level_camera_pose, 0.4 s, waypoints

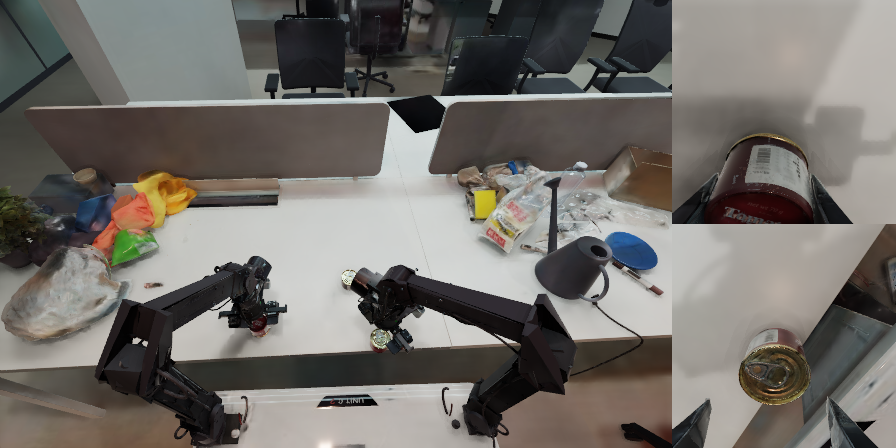R 119 759 285, 0 100 -1, 54 -1 -84, 70. L -207 809 324, 0 100 -2, 100 0 8, 52. Camera 835, 1 76 65, 100 -1 0
R530690321500600499554499416070 L448702331500600498600500508052

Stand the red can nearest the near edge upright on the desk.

R530690321502600499554498416071 L448703331500600498600500508012
